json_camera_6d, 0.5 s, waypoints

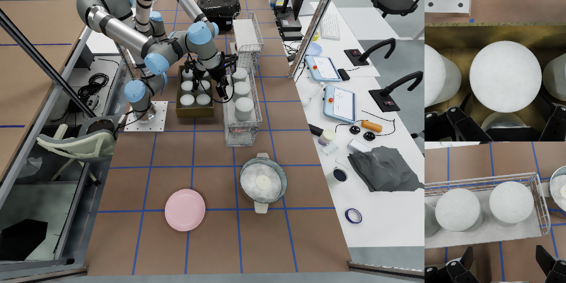R 70 -236 904, 38 48 79, -7 87 -49, 87. L -134 -371 1285, -37 47 80, -3 -87 50, 87. Camera 1008, -1 -49 -87
{"right": {"position": [0.070, -0.236, 0.904], "rotation": [0.922, -0.128, -0.365, -0.074, 0.868, -0.492], "gripper": 0.087}, "left": {"position": [-0.134, -0.371, 1.285], "rotation": [-0.927, -0.160, -0.338, -0.031, -0.868, 0.495], "gripper": 0.087}}

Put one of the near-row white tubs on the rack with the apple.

{"right": {"position": [0.070, -0.237, 0.905], "rotation": [0.922, -0.128, -0.365, -0.074, 0.868, -0.492], "gripper": 0.088}, "left": {"position": [-0.142, -0.362, 1.302], "rotation": [-0.927, -0.158, -0.339, -0.033, -0.869, 0.494], "gripper": 0.087}}
